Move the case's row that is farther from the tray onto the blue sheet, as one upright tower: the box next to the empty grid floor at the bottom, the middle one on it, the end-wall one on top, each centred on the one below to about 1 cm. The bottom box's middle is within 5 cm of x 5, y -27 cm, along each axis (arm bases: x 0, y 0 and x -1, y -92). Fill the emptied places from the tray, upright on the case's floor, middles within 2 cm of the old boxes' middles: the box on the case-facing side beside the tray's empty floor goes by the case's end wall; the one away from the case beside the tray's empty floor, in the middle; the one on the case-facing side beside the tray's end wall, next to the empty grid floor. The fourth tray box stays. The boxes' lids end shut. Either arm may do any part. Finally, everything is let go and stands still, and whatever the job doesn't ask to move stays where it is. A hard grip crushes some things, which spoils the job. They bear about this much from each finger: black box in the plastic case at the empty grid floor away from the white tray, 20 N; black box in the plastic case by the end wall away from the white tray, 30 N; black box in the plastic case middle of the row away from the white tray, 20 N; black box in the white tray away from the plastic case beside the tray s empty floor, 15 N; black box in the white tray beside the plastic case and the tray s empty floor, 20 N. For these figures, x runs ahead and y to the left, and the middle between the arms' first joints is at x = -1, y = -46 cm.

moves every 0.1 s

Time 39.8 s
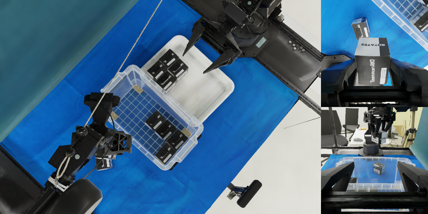C579 R524729327433498426426498567070 L462745272501600499600499495047

L473514488500486500500
L474523487500486500500
L480520490500489500500
L488527495499493500500
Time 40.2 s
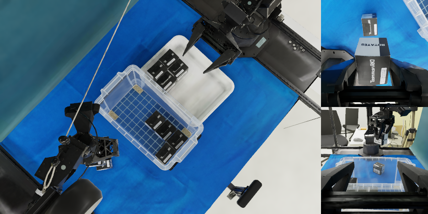C579 R524729327433498426426498567070 L452751267501600500599499512047

L493536497499496501500
L494542499499496501500
L496529500499497500500
L497529501499497501500
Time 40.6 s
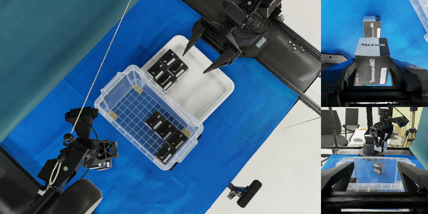C579 R524729327433498426426498567070 L451762266501600500599499515047

L499533501499497501500
L499536502499497501500
L499533501499497501500
L499522501
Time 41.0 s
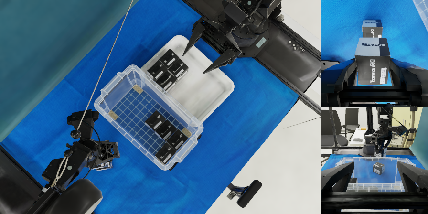C579 R524729327433498426426498567070 L450771267502600501598498518047

L500518501
L499518501
L499518501
L499517500498499501500
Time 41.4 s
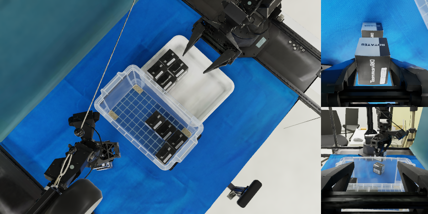C579 R524729327433498426426498567070 L450776267502600501598498519047

L499515499
L499514500
L499513500498498501500
L500514500498498501500
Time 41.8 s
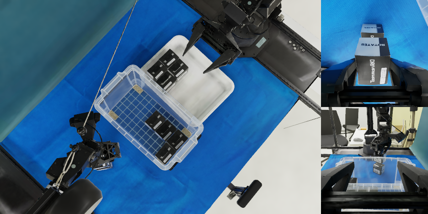C579 R524729327433498426426498567070 L450780267502600501598498520047

L500512500
L499509499
L499506499
L499505499
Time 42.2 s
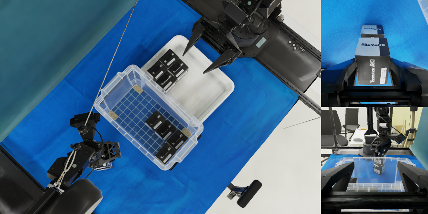C579 R524729327433498426426498567070 L450781267501600501598498521047

L500504500
L499505500
L500503500
L499502500
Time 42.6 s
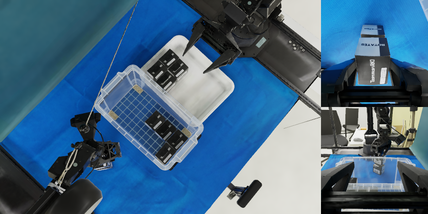C579 R524729327433498426426498567070 L450782267501600500598499521047

hold
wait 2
L500503501
L500506501
L500507501
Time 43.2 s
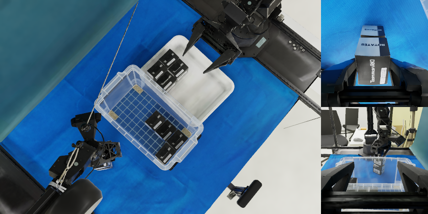C579 R524729327433498426426498567070 L450783267501600499598500521047

L500507501
L500507500
L500507500
L500506501
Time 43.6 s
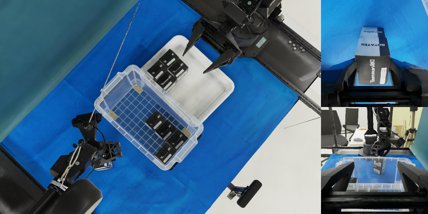C579 R524729327433498426426498567070 L450786267501600499598500521047

L500507500
L500507500
L500500500
L500500500
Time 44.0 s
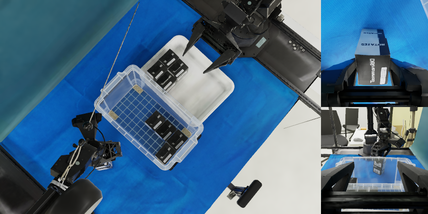C579 R524729327433498426426498567070 L450786268501600501598499521047

hold
hold
L500501499500500500523
L500501500500500500523
L500500500500500500515
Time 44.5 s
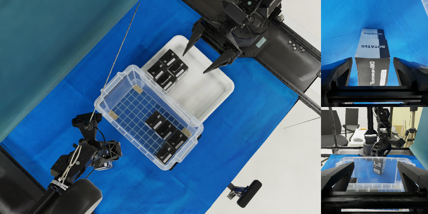C579 R524729327433498426426498567070 L450786267501600500598499521068

hold
hold
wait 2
L500489500
L500478500
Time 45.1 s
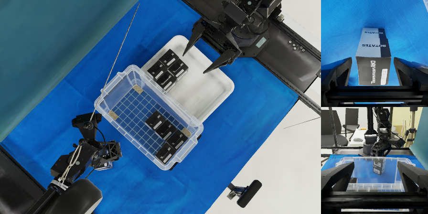C579 R524729327433498426426498567070 L450785267500600499598500521069

L501459502
L502446504
L502441503
L502441503
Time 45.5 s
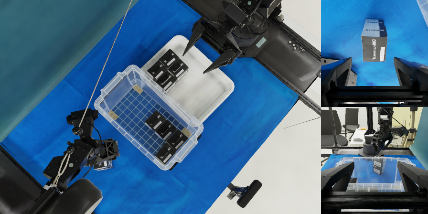C579 R524729327433498426426498567070 L450769267500600498598501521069

L502459503
L501478503
L501490502
L502493503
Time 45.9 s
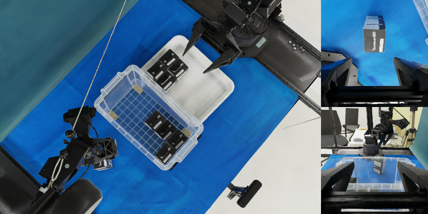C579 R524729327433498426426498567070 L450763267500600498598501521069

L502494503
L502493503
L501496502
L500497501
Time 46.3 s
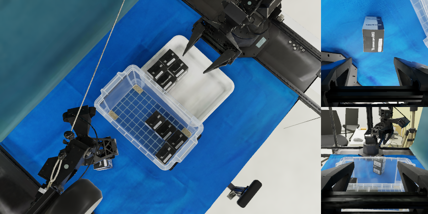C579 R524729327433498426426498567070 L450762267500600499598500521069

hold
hold
hold
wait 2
L504493503500507500500
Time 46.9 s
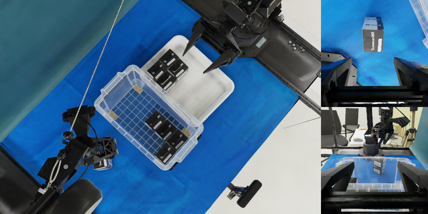C579 R524729327433498426426498567070 L450762267501600500598499521069

L506486505499513500500
L515482506499518500500
L522482508498520499500
L528489505497521495500
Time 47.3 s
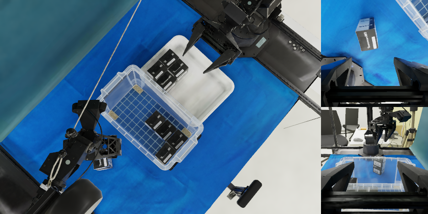C579 R524729327433498426426498567070 L455755270503600499600497499069

L529495505496519490500
L535500504495518488500
L540502505495518487500
L529502504497512491500
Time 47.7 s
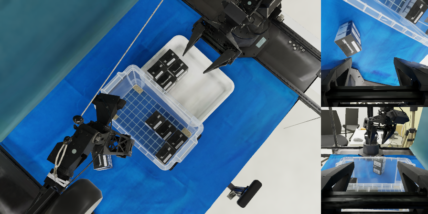C579 R524729327433498426426498567070 L465754272514599493597485479069

L531502503497512491500
L537501503496515489500
L530501502497511491500
L532501501497512490500
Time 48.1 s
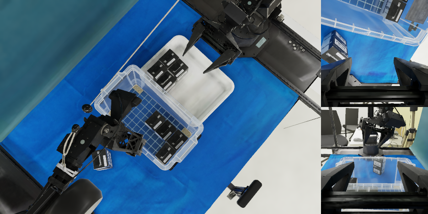C579 R524729327433498426426498567070 L477754274525596486589472465069

L537501503497515488500
L529501502497511491500
L531501501497512491500
L535500502496515489500
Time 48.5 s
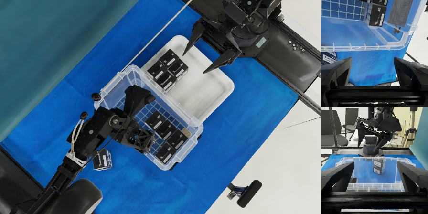C579 R524729327433498426426498567070 L485754276532593480581462455069

L537504500495518487500
L534506499495519486500
L529517498496512490500
L526527496498506494500
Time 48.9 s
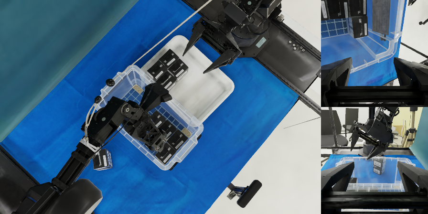C579 R524729327433498426426498567070 L498758277540586469564449442069

L526532495499503496500
L518524493499502498500
L511528491
L507533491
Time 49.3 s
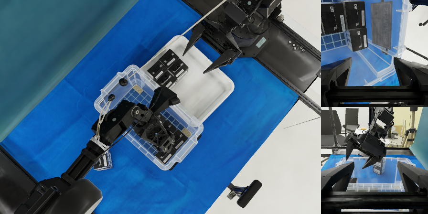C579 R524729327433498426426498567070 L503767277542585469561448441069

L506538490
L506533490
L505520491
L504517492
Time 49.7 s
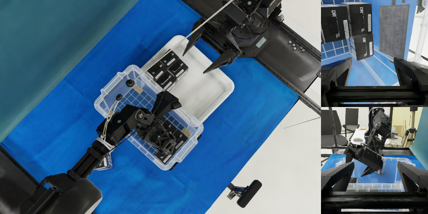C579 R524729327433498426426498567070 L504777276542585469562448441069

L503517492
L503518491
L503515490
L503512491
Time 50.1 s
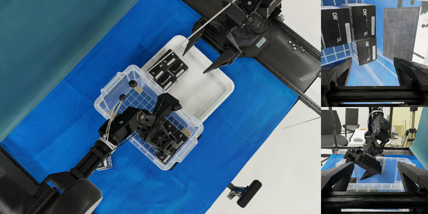C579 R524729327433498426426498567070 L505781276542585469562448441069

L502512491
L502511492
L502511492
L502511491
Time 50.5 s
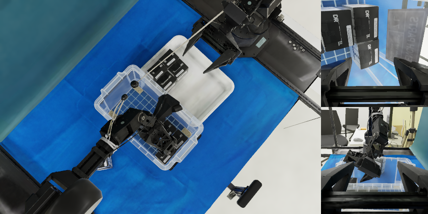C579 R524729327433498426426498567070 L506785276542585469562448441069

L501507491
L501505492
L501503492
L501502492
L501503492
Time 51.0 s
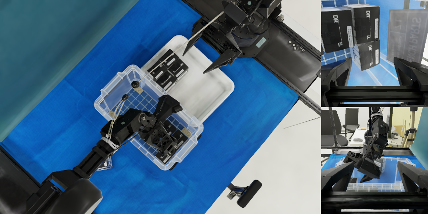C579 R524729327433498426426498567070 L506786275542585468562448441069

L501503492
L501501494
L500500497
hold
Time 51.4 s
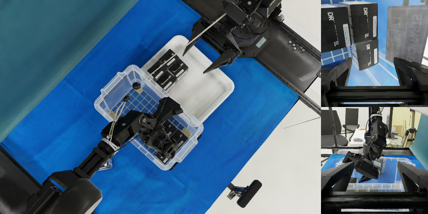C579 R524729327433498426426498567070 L506786274542585467561447441069

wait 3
L500502499499500501500
L500505499
L499508499498499501500
L499510498
L498511498498499502500
L498511499498499502500
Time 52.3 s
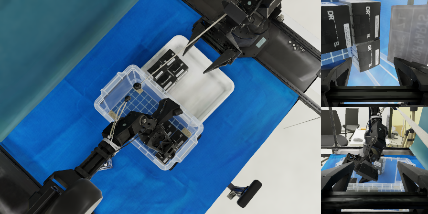C579 R524729327433498426426498567070 L506789273541584466562447442069

L499511499
L499511499
L499511500
L499512500
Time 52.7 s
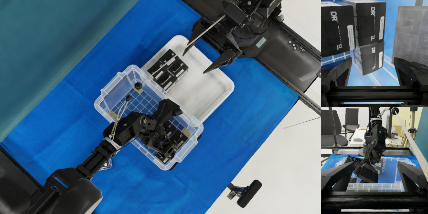C579 R524729327433498426426498567070 L506791273541585466563447443069

L500512500
L499509500
L499509499
L499510499
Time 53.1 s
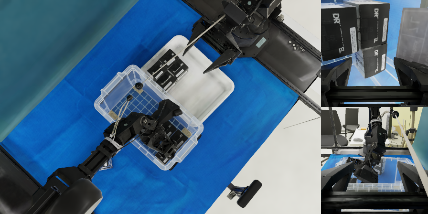C579 R524729327433498426426498567070 L506793273541585466562447443069

L500500500500500500500
hold
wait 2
L498500499500500500495
L497499498500500500495
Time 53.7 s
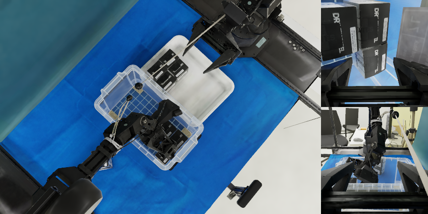C579 R524729327433498426426498567070 L506793273541584466562447443066

L498499497500500503490
L499497496501500505490
L502496495502501506490
L504494496502501506495
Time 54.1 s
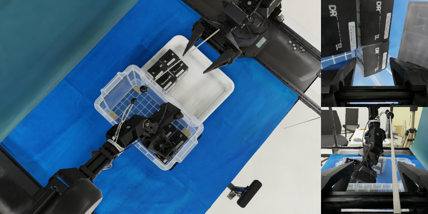C579 R524729327433498426426498567070 L505795271535587465566451443054

L503493499502501503500
L504492501
L504493502
L504493501
L504493502
L504493502
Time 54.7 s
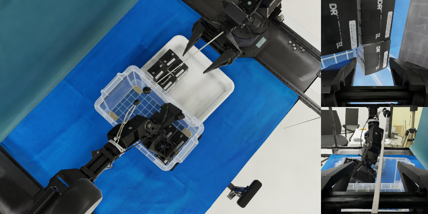C579 R524729327433498426426498567070 L505795271533588466567452443053

L504493501
L503495502
L502497501
hold
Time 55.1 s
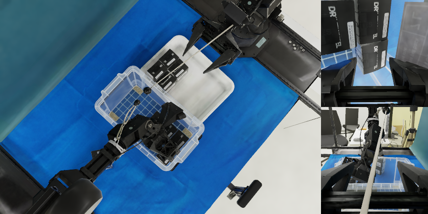C579 R524729327433498426426498567070 L505793271534588467566453442053

hold
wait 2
L501501498499500499500
L501502497497500497500
L502504497496500496500
